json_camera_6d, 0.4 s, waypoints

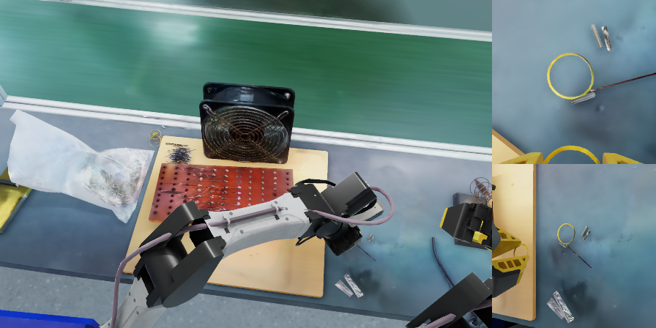R 391 117 810, -39 -2 92, 85 38 37, 94. L 208 144 971, 41 28 87, 50 73 -47, 25. Camera 968, 0 -55 -84
{"right": {"position": [0.391, 0.117, 0.810], "rotation": [0.358, -0.925, 0.129, 0.848, 0.380, 0.370], "gripper": 0.094}, "left": {"position": [0.208, 0.144, 0.971], "rotation": [0.762, -0.627, -0.159, 0.499, 0.726, -0.473], "gripper": 0.025}}

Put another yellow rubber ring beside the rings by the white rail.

{"right": {"position": [0.391, 0.117, 0.810], "rotation": [0.358, -0.925, 0.128, 0.848, 0.379, 0.370], "gripper": 0.094}, "left": {"position": [0.216, 0.124, 0.951], "rotation": [0.733, -0.642, -0.225, 0.494, 0.729, -0.475], "gripper": 0.018}}
